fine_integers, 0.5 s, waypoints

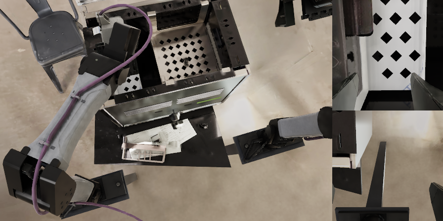R 275 -353 579, 46 1 -89, 0 -100 -1, 87. L 338 108 421, 59 1 -81, -7 -100 -7, 49. Camera 22 53 1121, 20 -6 -98, -28 -96 0
27490,-35252,57874,-30430,121,-7350,8700,33850,10821,42055,-29440,1337,-9575,4856

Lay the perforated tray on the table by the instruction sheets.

27491,-35252,57875,-30430,121,-7351,8700,36411,6306,34946,-29266,959,-10371,4830
